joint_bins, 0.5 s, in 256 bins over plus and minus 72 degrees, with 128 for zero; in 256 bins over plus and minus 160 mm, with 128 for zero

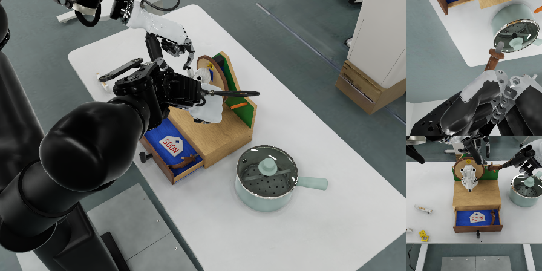R joints 142 -34 -44 103 29 -15 -30, 430 -88 321, 32 88 -34, 78 -45 -43, 11, tips -66 138 177, -68 167 194, -65 125 143, -84 131 130, -103 137 119. L joints -122 29 8 -94 24 -2 40, 419 -30 356, -10 -65 -75, 97 -23 7, 23, tips 38 115 195, 41 172 209, 45 124 154, 66 127 145, 87 134 139. Camera 105 -620 998, 32 50 -81, 84 -55 0

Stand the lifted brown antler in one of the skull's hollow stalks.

132 149 119 104 91 166 142 0 128 128 128 128 128 128 128 128 128 128 128 128 128 128 128 131 148 131 109 82 160 125 83 128 128 128 128 128 128 128 128 128 128 128 128 128 128 128
